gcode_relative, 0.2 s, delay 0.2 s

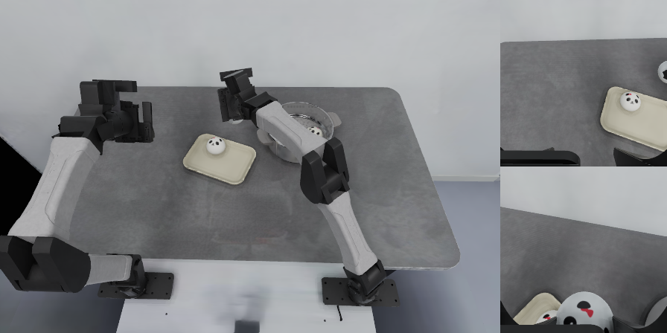R 522 57 160, 75 31 -58, 33 -94 -7, 58. L 339 303 260, 76 -2 -65, -3 -100 -1, 74. Camera -176 -31 866, 57 3 -82, 3 -100 -2

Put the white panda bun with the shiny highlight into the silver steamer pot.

T1 G91 G1 X21.8 Y-49.6 Z-21.9 A-1.8 B1.6 C-0.8 S53.5
